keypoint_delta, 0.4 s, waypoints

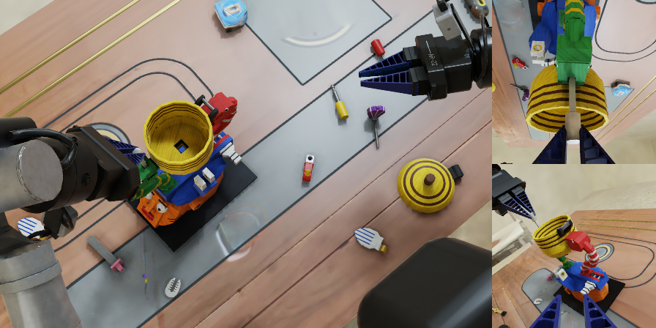R 182 928 475, -99 12 -7, -1 42 91, 20. L -159 923 349, 35 85 40, -75 1 66, 13. Camera 1201, 0 94 34, 100 0 0

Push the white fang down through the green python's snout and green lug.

R500500500500502504500498496 L500504501511501490492501507
